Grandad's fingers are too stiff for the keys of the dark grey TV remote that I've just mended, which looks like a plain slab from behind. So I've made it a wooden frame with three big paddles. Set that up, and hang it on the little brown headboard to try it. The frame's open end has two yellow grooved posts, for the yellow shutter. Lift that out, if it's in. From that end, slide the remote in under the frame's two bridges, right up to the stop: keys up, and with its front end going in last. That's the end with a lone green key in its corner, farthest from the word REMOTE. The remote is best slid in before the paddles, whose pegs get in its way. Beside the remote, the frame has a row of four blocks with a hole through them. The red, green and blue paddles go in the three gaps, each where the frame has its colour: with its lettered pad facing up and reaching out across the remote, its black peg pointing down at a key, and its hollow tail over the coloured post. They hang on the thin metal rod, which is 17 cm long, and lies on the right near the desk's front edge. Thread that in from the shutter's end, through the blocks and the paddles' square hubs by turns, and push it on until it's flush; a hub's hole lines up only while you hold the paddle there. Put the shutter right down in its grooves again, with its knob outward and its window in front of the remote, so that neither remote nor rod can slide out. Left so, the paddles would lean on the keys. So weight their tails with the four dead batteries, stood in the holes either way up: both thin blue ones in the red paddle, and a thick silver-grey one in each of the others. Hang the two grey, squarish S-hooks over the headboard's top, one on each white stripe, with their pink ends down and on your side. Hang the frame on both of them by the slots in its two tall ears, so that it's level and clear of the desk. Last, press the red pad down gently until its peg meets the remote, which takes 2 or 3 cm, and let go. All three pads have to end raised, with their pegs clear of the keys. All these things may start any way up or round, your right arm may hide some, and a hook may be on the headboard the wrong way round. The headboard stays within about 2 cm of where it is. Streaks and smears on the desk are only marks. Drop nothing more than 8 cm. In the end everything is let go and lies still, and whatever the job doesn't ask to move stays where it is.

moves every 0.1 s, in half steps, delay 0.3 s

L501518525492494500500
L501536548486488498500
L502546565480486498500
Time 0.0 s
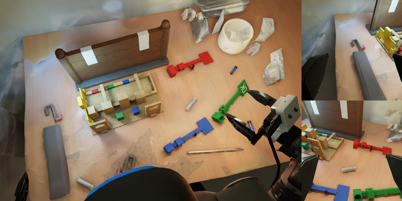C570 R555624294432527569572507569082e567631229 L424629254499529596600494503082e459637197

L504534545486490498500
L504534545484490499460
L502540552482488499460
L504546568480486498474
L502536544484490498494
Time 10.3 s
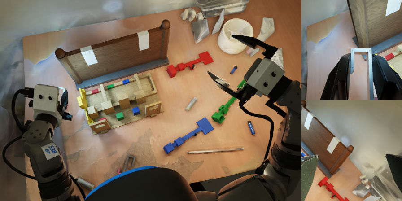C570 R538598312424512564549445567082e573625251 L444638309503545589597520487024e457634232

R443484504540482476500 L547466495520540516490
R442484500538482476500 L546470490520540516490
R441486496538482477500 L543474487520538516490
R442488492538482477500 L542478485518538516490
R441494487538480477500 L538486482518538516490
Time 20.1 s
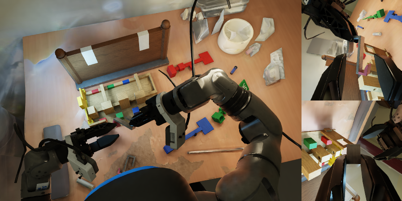C570 R493629282425563479449425458016e563613276 L487628279587514548510590457035e449632215

R499494504488508505490 L499516498514462487500
R499494502 L483526493514462487500
R499494502 L474530488513464489500
R494498498489506503490 L466536488511466491500
R490502499480512505490 L466536488509472490500
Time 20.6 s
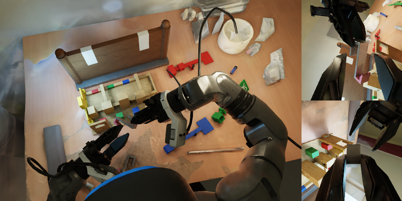C570 R493629282421557477448418476016e565614274 L488630278568496573534590474035e462640204

R488506497474514505490 L472532490507478491500
R492502498482508503490 L486524490503488497500
R492502498486506504490 L492522491501492496500
R490504497486506504490 L492522491501492496500
R490504497486508504490 L492524491500492494500
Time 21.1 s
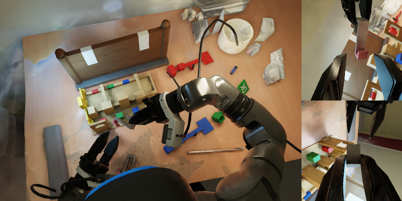C570 R492630282419554476447416487016e565616273 L481634277551485585545589489035e471641199

R492506498489508501490 L494520490499492496500
R494504498491506502490 L498518491499494498500
R493502496493504502490 L500518494499496498500
R495502496493504502490 L500518494499498498500
R495504496491504502490 L502516494499498498500
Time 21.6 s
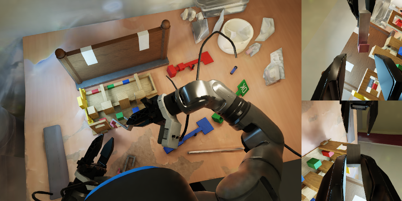C570 R490632282417551475448414497016e565618272 L477637276543480588549587496035e473641198

R495504496493502502490 L502514494499496498500
R496500499 L505512495
R498500499 L508512494
L510510494
L510510494
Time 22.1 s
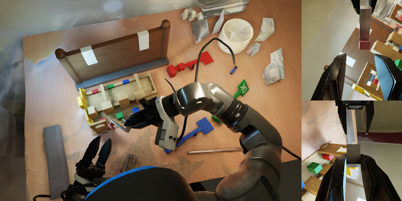C570 R489633281417549475449414502016e564619272 L475638276539478590550587500035e474641198

L510510494
L510510494
L510510494
L510510494
L509508496
L509504498
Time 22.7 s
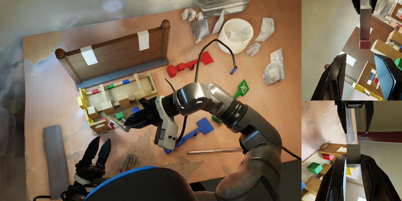C570 R489633281416549475449414503016e564619271 L475639275538478590550587500035e474641198

L506504500
L506504500
L506504500
L506502500
L506500500
L506502500
L506502500
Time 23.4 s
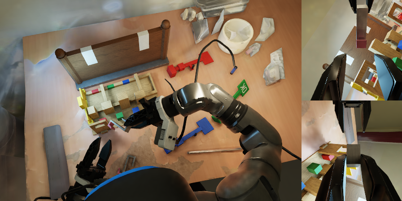C570 R489633281416549475449414503016e564619271 L475639275538479590550587499035e474641198

L506500500
L506500500
L506502500
L513498514500506500500
L519496528500508500500
L520500531498508499500
L518502526
L515502521
L513502514
L513502512
L513500514
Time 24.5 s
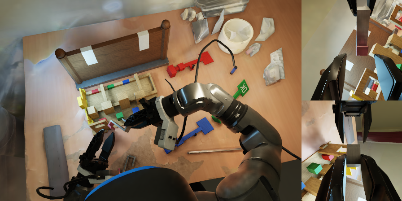C570 R489633281416549475449414503016e564619271 L478638281541479589550587498035e474642202

L513498514
L513500512
L513500512
L513498512
L510500507
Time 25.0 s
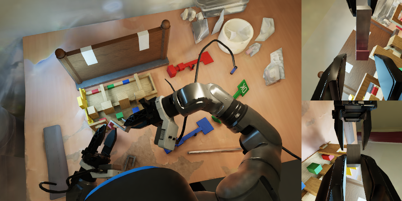C570 R489633281416549475449414503016e564619271 L479638283541479589550587497035e475643204

L509502505
L508500502499502502465
L508500502500502500465
L508500502500502500480
L508500502500502500485
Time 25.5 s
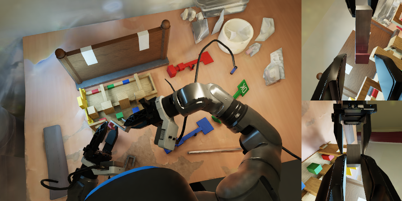C570 R489633281416549475449414503016e564619271 L479638285541480589550587497020e475643205

L508500502500502500485
L508500502500502500485
L508500502
L506500500
L506498500
L506498500
L506498500
